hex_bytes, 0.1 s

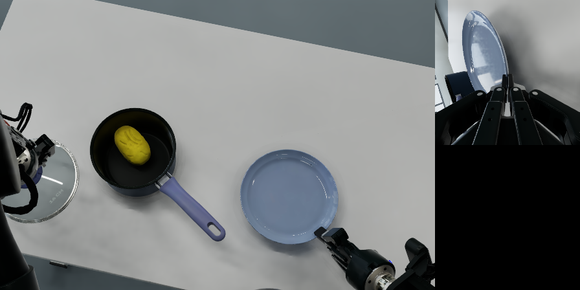R 204 1135 221, -46 63 63, 38 78 -50, 4. L -356 1056 319, -14 98 15, 71 0 71, 62. Camera 1182, 0 94 34, 100 0 0

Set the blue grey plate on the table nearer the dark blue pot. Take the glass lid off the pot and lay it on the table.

78D8198127FD7B47BBFFF7D68058A5800800800C3F
